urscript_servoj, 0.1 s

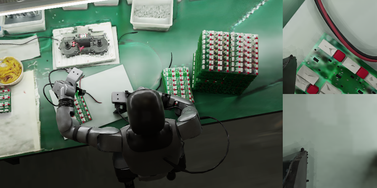R joints -46 -11 54 2 17 45 28, 218 112 15, 4 72 -69, 100 -9 -3, 49. L joints -46 63 -32 23 -18 48 -54, 323 265 31, 29 -27 -92, -62 -78 4, 68. Camera -271 75 1504, 33 -6 -94, -17 -99 0
servoj([-0.7952, -0.1990, 0.9480, 0.0310, 0.2976, 0.7913, 0.4899]) # right
rq_move(97) # right
servoj([-0.7972, 1.0961, -0.5537, 0.4010, -0.3185, 0.8420, -0.9386]) # left
rq_move(37) # left

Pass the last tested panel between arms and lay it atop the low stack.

servoj([-0.7902, -0.1677, 0.9793, 0.1103, 0.2689, 0.7011, 0.4950]) # right
rq_move(95) # right
servoj([-0.8544, 1.0169, -0.6057, 0.5418, -0.2508, 0.8031, -0.9247]) # left
rq_move(36) # left
